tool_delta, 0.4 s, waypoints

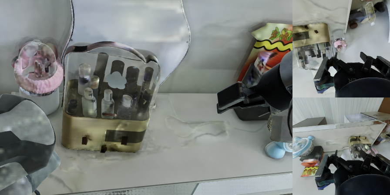R 264 380 425, -14 89 43, -98 -7 -16, 88. L -187 507 417, -23 38 89, -97 -19 -17, 88. Camera 751, 13 66 74, 98 -19 0

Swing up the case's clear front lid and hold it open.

R461588642509505511500
